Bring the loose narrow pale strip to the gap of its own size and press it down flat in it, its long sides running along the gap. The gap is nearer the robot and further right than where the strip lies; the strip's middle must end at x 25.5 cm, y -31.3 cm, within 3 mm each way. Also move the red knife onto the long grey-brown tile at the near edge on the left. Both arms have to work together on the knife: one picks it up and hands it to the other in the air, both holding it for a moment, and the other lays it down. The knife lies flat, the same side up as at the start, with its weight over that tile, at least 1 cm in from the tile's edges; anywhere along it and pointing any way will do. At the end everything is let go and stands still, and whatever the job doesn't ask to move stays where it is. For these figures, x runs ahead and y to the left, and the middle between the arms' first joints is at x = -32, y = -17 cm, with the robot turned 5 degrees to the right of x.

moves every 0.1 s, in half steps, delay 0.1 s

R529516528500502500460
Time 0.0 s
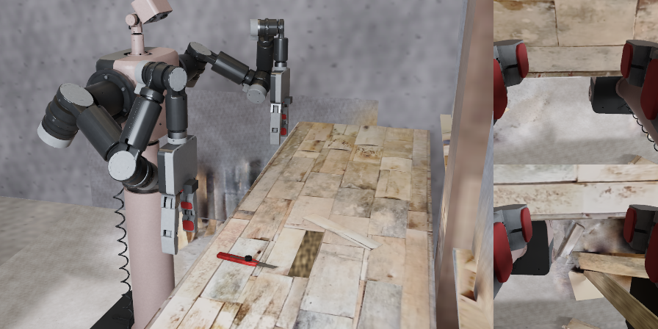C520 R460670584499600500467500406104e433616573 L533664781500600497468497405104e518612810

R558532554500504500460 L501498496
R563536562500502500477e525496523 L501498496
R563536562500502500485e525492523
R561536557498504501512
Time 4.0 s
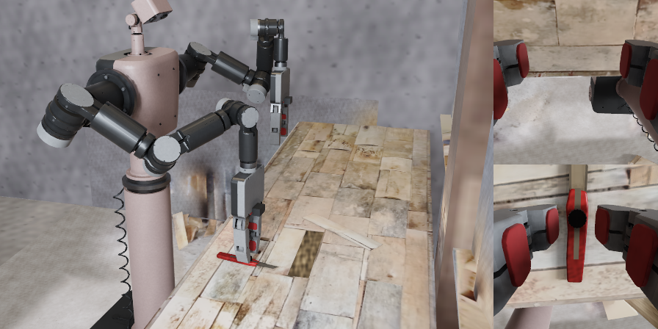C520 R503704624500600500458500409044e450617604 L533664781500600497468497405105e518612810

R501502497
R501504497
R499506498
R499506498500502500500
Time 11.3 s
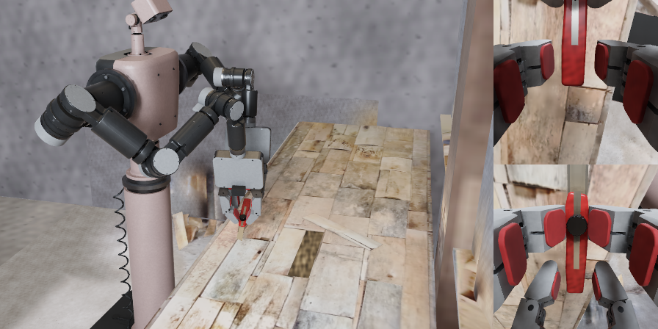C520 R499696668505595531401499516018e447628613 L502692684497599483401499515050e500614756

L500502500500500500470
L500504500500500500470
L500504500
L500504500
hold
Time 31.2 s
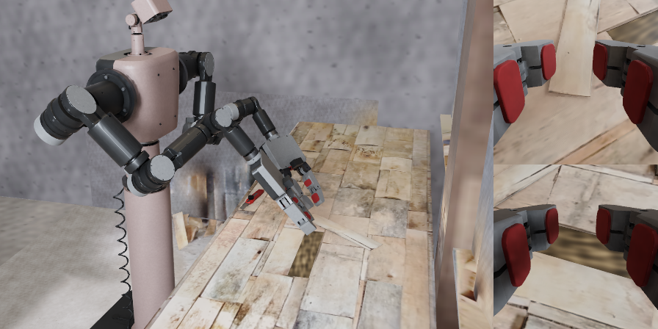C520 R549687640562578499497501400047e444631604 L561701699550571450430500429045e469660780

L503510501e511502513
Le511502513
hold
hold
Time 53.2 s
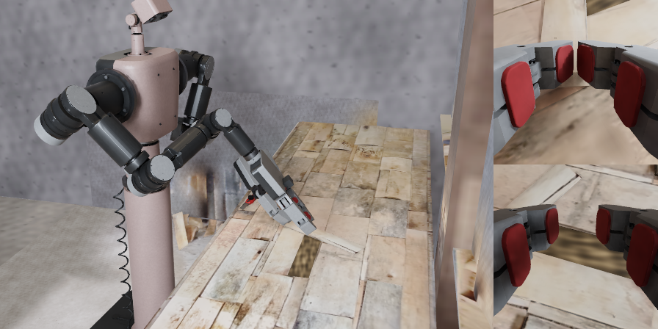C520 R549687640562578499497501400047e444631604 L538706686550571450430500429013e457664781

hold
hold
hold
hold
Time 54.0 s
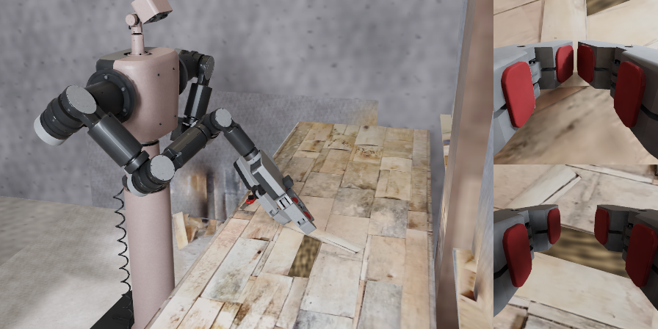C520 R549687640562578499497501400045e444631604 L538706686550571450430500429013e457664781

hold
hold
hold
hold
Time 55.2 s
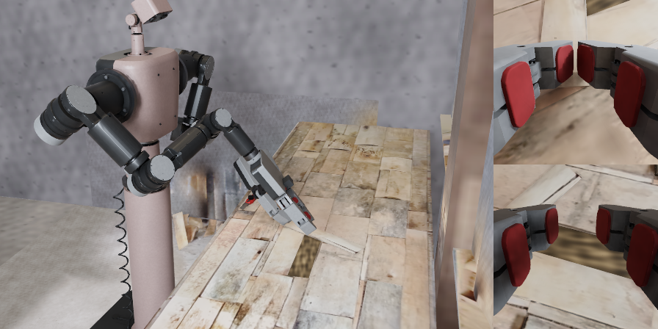C520 R549687640562578499497501400046e444631604 L538706686550571450430500429013e457664781

hold
hold
hold
hold
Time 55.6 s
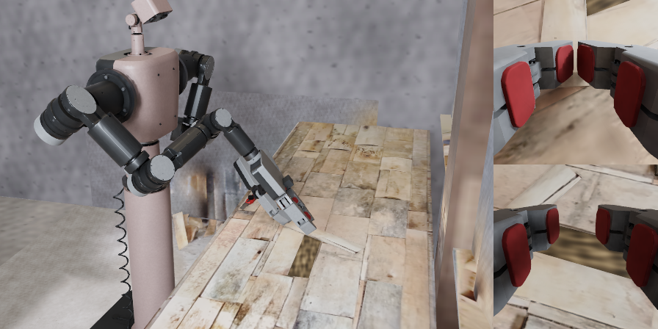C520 R549687640562578499497501400048e444631604 L538706686550571450430500429013e457664781

hold
hold
hold
hold
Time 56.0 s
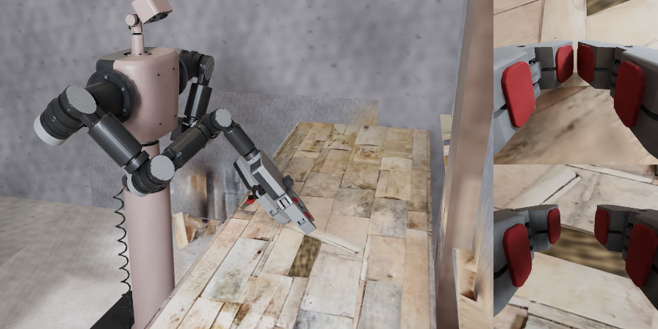C520 R549687640562578499497501400046e444631604 L538706686550571450430500429013e457664781

hold
hold
hold
hold
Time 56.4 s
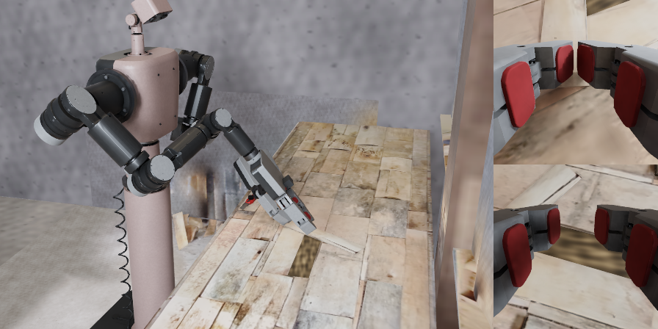C520 R549687640562578499497501400043e444631604 L538706686550571450430500429013e457664781

hold
hold
hold
hold
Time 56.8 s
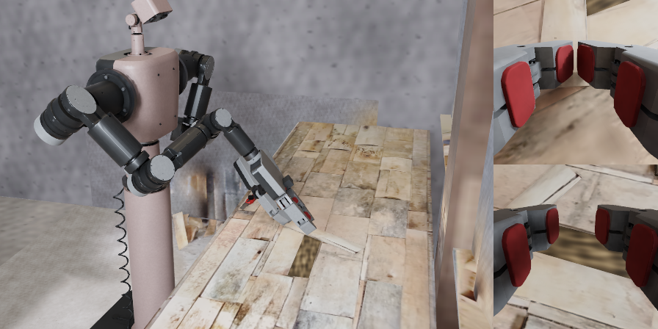C520 R549687640562578499497501400044e444631604 L538706686550571450430500429013e457664781

hold
hold
hold
hold
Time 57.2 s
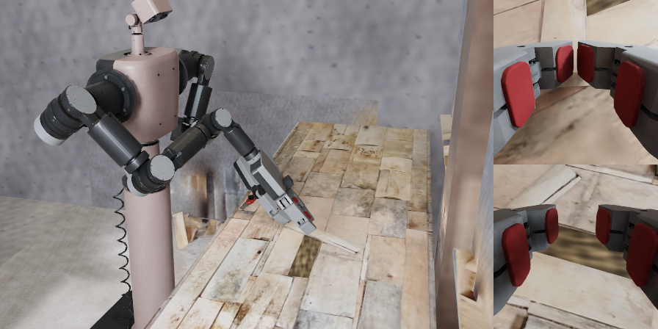C520 R549687640562578499497501400046e444631604 L538706686550571450430500429013e457664781

hold
hold
hold
hold
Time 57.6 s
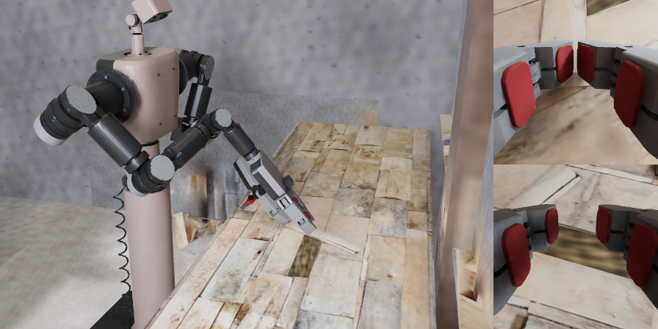C520 R549687640562578499497501400047e444631604 L538706686550571450430500429013e457664781

hold
hold
hold
hold
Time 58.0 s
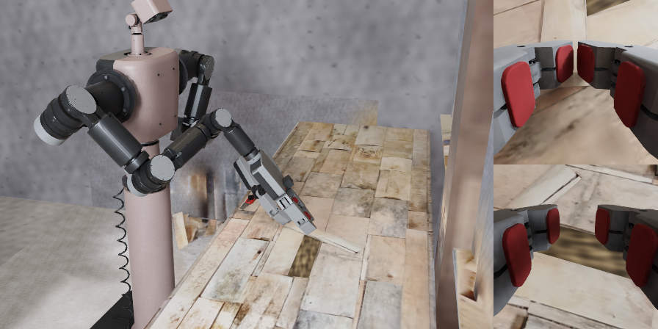C520 R549687640562578499497501400048e444631604 L538706686550571450430500429013e457664781

hold
hold
hold
hold
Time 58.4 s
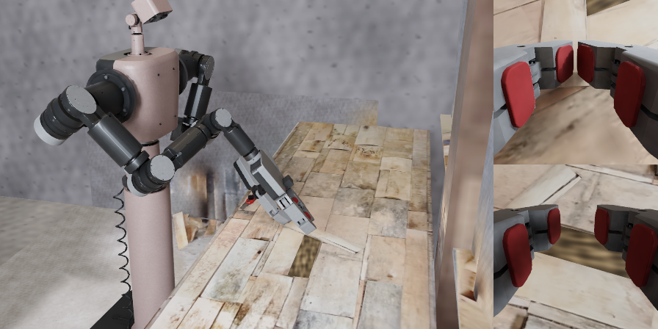C520 R549687640562578499497501400046e444631604 L538706686550571450430500429013e457664781

hold
hold
hold
hold
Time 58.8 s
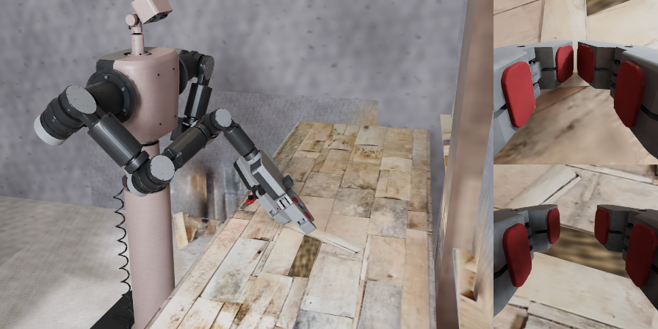C520 R549687640562578499497501400043e444631604 L538706686550571450430500429013e457664781

hold
hold
hold
hold
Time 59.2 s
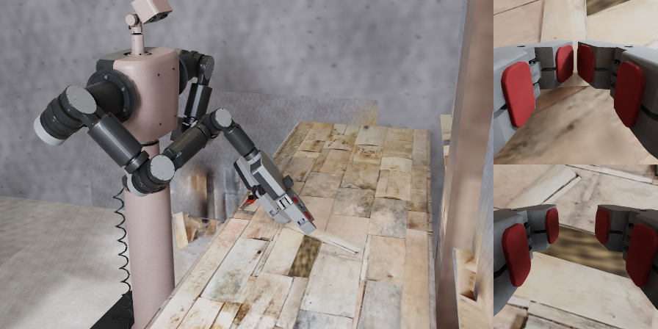C520 R549687640562578499497501400044e444631604 L538706686550571450430500429013e457664781

hold
hold
hold
hold
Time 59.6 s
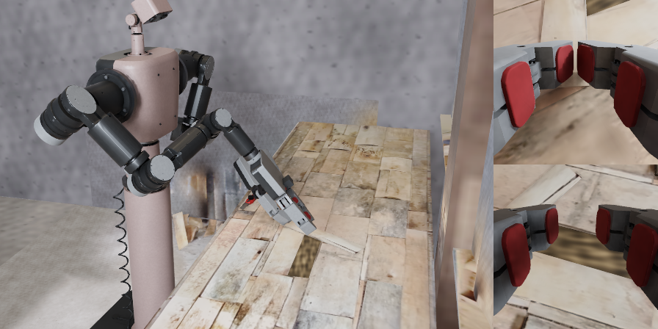C520 R549687640562578499497501400046e444631604 L538706686550571450430500429013e457664781

hold
hold
hold
hold
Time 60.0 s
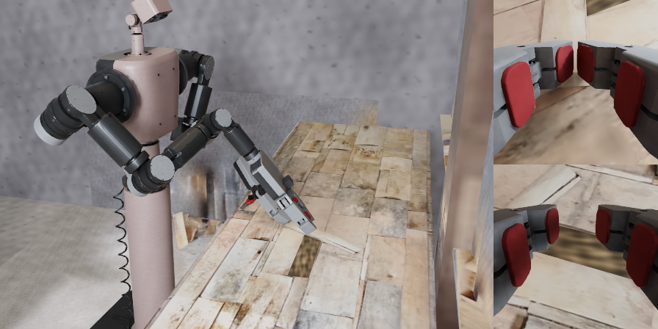C520 R549687640562578499497501400048e444631604 L538706686550571450430500429013e457664781

hold
hold
hold
hold
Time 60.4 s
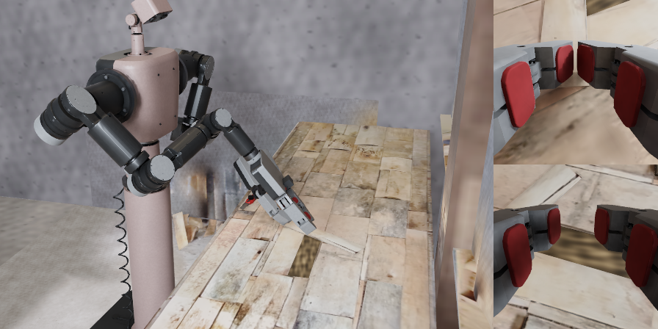C520 R549687640562578499497501400047e444631604 L538706686550571450430500429013e457664781

hold
hold
hold
hold
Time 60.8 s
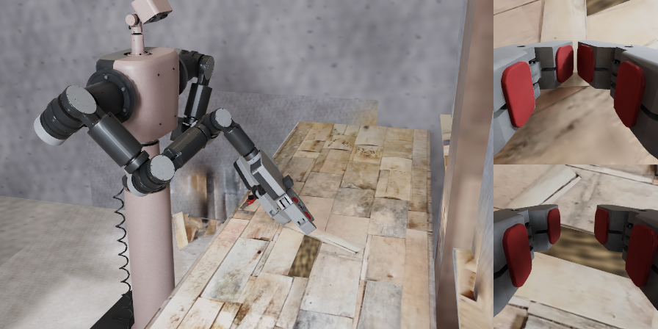C520 R549687640562578499497501400045e444631604 L538706686550571450430500429013e457664781

hold
hold
hold
hold
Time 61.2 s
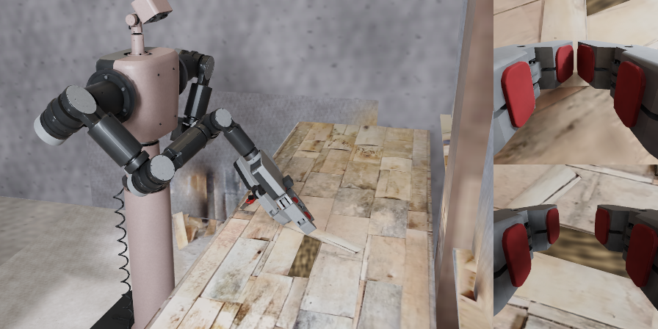C520 R549687640562578499497501400043e444631604 L538706686550571450430500429013e457664781

hold
hold
hold
hold
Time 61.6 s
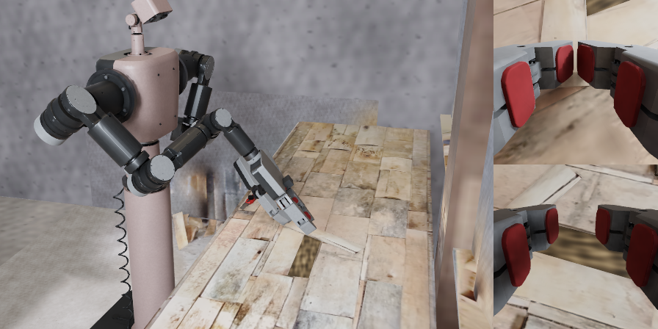C520 R549687640562578499497501400045e444631604 L538706686550571450430500429013e457664781

hold
hold
hold
hold
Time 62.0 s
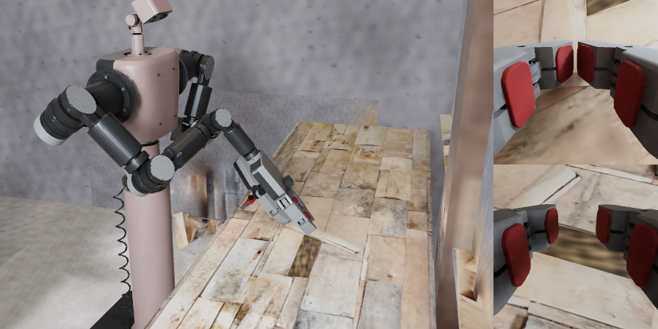C520 R549687640562578499497501400046e444631604 L538706686550571450430500429013e457664781

hold
hold
hold
hold
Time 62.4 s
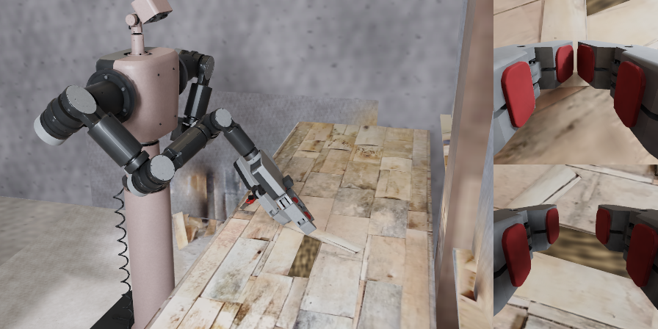C520 R549687640562578499497501400048e444631604 L538706686550571450430500429013e457664781

hold
hold
hold
hold
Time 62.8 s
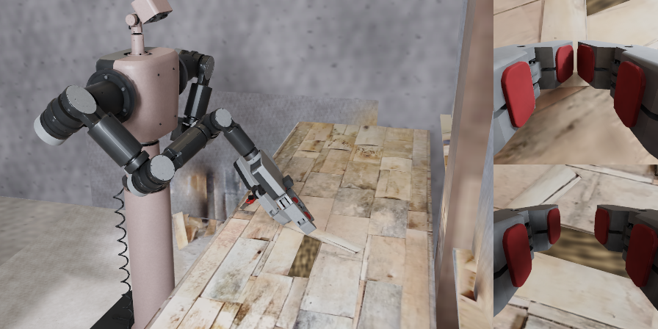C520 R549687640562578499497501400047e444631604 L538706686550571450430500429013e457664781

hold
hold
hold
hold
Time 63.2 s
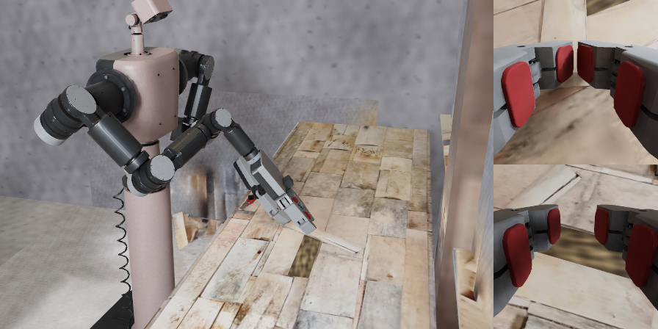C520 R549687640562578499497501400044e444631604 L538706686550571450430500429013e457664781

hold
hold
hold
hold
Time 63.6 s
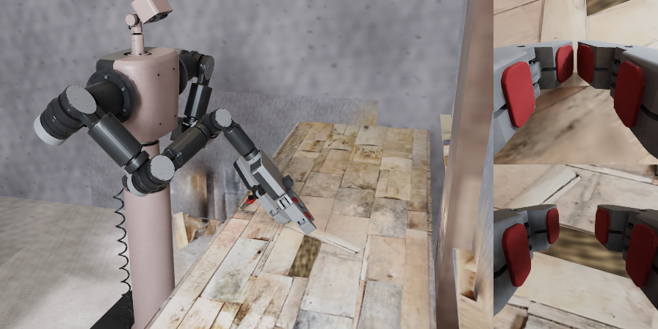C520 R549687640562578499497501400044e444631604 L538706686550571450430500429013e457664781

hold
hold
hold
hold
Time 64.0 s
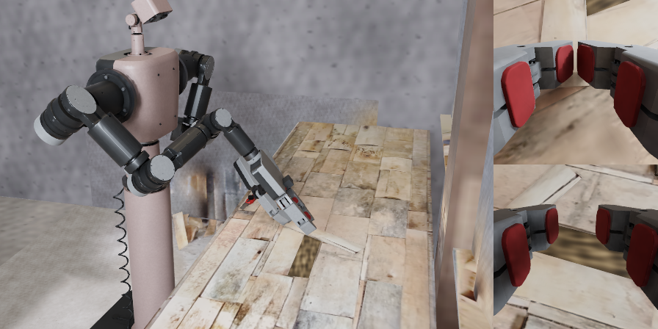C520 R549687640562578499497501400045e444631604 L538706686550571450430500429013e457664781

hold
hold
hold
hold
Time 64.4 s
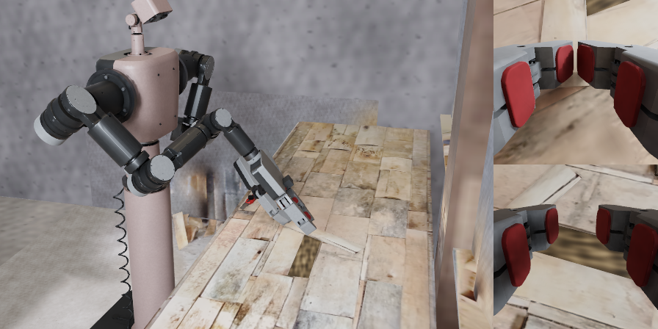C520 R549687640562578499497501400047e444631604 L538706686550571450430500429013e457664781

hold
hold
hold
hold
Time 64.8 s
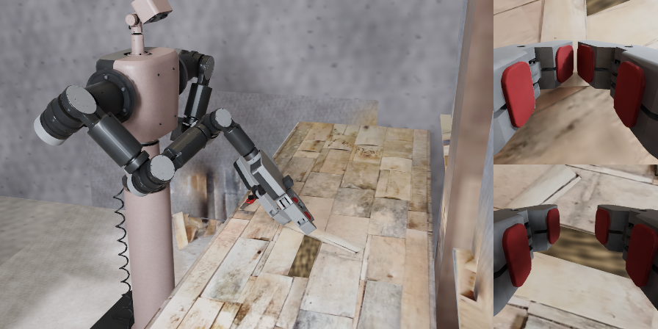C520 R549687640562578499497501400048e444631604 L538706686550571450430500429013e457664781

hold
hold
hold
hold
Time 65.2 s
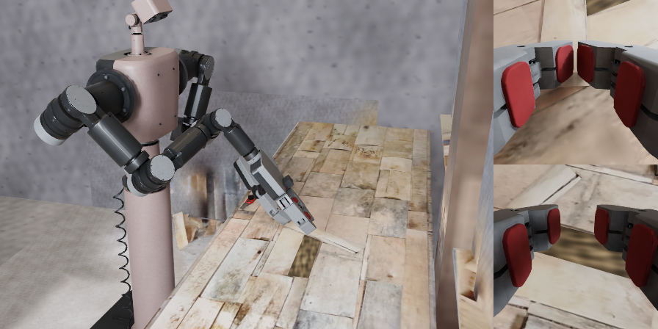C520 R549687640562578499497501400045e444631604 L538706686550571450430500429013e457664781

hold
hold
hold
hold
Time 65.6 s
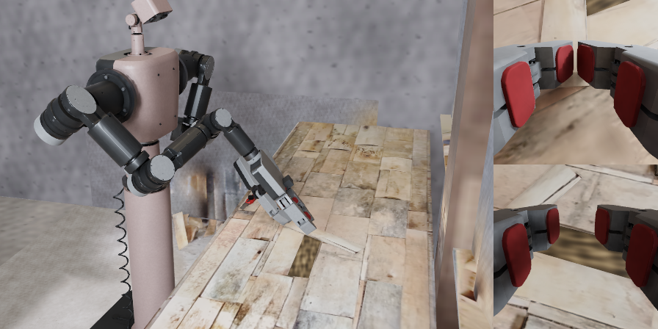C520 R549687640562578499497501400043e444631604 L538706686550571450430500429013e457664781

hold
hold
hold
hold
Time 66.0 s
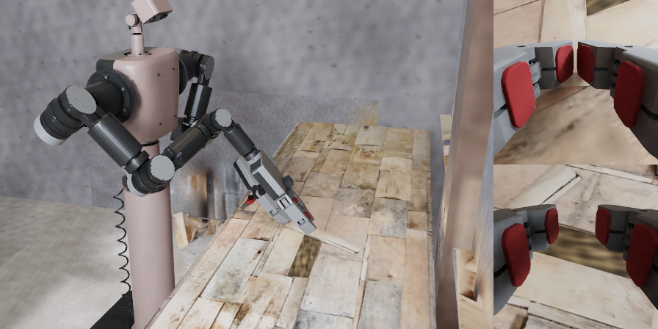C520 R549687640562578499497501400045e444631604 L538706686550571450430500429013e457664781

hold
hold
hold
hold
